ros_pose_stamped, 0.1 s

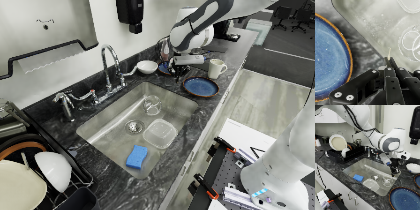R 524 -206 92, 1 0 -100, 67 74 1, 2. Camera 203 456 543, 42 -63 -66, -81 -59 5
pose: {position: {x: 0.5242, y: -0.2058, z: 0.0916}, orientation: {x: 0.362, y: 0.932, z: 0.002, w: 0.006}}
gripper: {position: 0.0019}

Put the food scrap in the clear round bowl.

pose: {position: {x: 0.5821, y: -0.1518, z: 0.0645}, orientation: {x: 0.382, y: 0.924, z: 0.001, w: 0.000}}
gripper: {position: 0.0004}
